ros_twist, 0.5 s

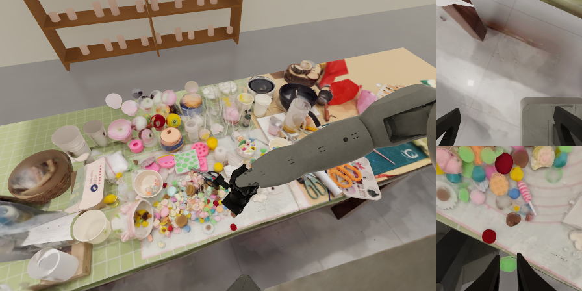R 351 -242 106, 5 1 -100, 16 -99 0, 16. L 327 330 21, 43 0 -90, 0 -100 0, 89. Base. Head -40 54. Camera 182 5 861, 44 -40 -80, -65 -76 2

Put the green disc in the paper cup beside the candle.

right_twist: {linear: {x: 0.024, y: -0.103, z: 0.201}, angular: {x: 0.09, y: -0.34, z: 0.20}}
right_gripper: {position: 0.002}
left_twist: {linear: {x: 0.000, y: 0.000, z: 0.000}, angular: {x: 0.00, y: 0.00, z: 0.00}}
left_gripper: {position: 0.089}
cmd_vel: {linear: {x: 0.000, y: 0.000}, angular: {z: 0.000}}
head: {pan: 0.00, tilt: 0.00}
